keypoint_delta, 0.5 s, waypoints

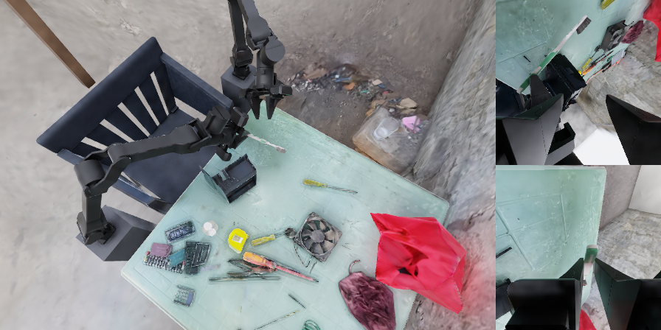R -7 748 416, 68 62 39, 39 -76 52, 9. L 50 658 437, -2 53 -85, 68 -62 -40, 50. Camera 862, 0 93 37, 100 0 0

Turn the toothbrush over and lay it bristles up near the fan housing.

R486536528503512443486542450 L500500500497503502503497498
